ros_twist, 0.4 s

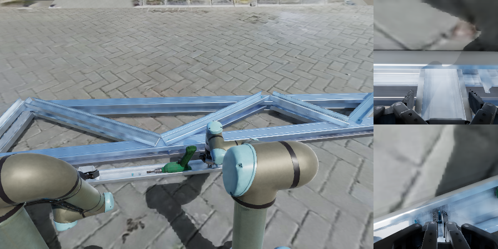R 518 -128 21, 0 0 -100, 26 96 0, 9. L 460 530 71, 71 6 -71, -9 100 0, 88. Camera -112 15 985, 71 -1 -71, -3 -100 -1

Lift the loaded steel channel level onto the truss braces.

right_twist: {linear: {x: -0.001, y: 0.004, z: 0.098}, angular: {x: 0.00, y: -0.01, z: 0.28}}
right_gripper: {position: 0.031}
left_twist: {linear: {x: -0.056, y: -0.006, z: 0.105}, angular: {x: 0.00, y: -0.01, z: 0.00}}
left_gripper: {position: 0.088}
